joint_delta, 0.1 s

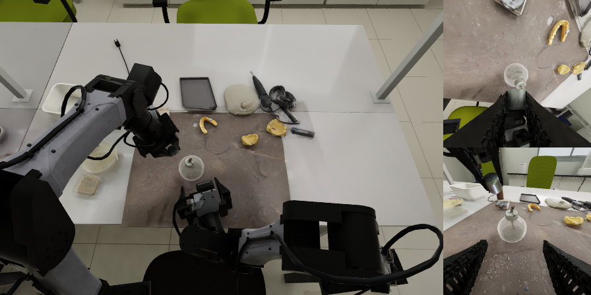R joints 76 123 50 41 62 29, 250 64 46, 96 16 -23, 17 -99 0, 90. L joints -21 108 90 -65 18 -49, 334 123 116, -1 -33 -95, 44 -85 29, 27. Camera 9 33 714, 47 -5 -88, -12 -99 0

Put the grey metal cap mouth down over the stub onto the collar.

R500500500500500500501 L495591615359593369494
